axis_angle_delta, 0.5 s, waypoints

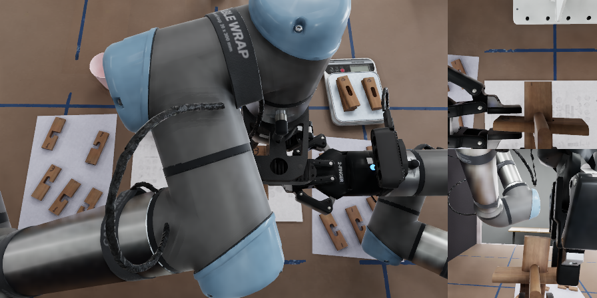R 333 -115 270, 1 100 -10, 100 0 2, 24. L 364 -86 300, -3 0 -100, 1 100 0, 28. Camera 182 -25 809, 34 -1 -94, 0 -100 1

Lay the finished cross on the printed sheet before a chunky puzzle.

right position: -0.1 -0.4 2.2; rotation: -1.00 0.01 -0.03 12.1; gripper: 0.0
left gripper: 0.0
